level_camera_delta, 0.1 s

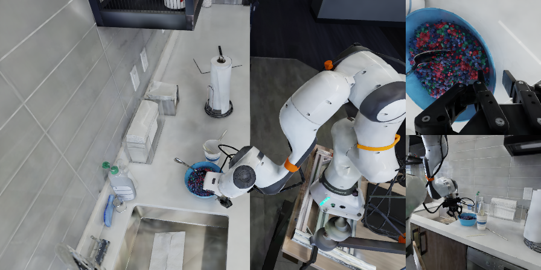R 51 935 476, -20 93 31, 51 37 -78, 32. Camera 1157, 0 76 65, 100 0 0

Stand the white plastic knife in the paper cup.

R504483496500501501500
